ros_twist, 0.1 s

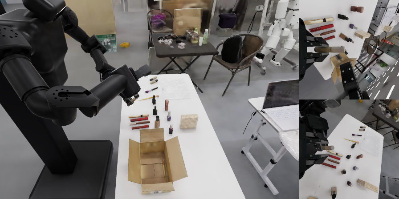R 414 -22 255, 16 47 -87, 51 -79 -33, 33. L 377 -1 172, 62 -61 -50, -31 -77 55, 18. Camera 492 -793 860, 0 77 -64, 100 -1 0

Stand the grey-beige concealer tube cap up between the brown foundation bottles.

right_twist: {linear: {x: 0.007, y: 0.049, z: -0.067}, angular: {x: 0.00, y: 0.00, z: 0.00}}
right_gripper: {position: 0.034}
left_twist: {linear: {x: 0.000, y: 0.000, z: 0.000}, angular: {x: 0.00, y: 0.00, z: 0.00}}
left_gripper: {position: 0.000}
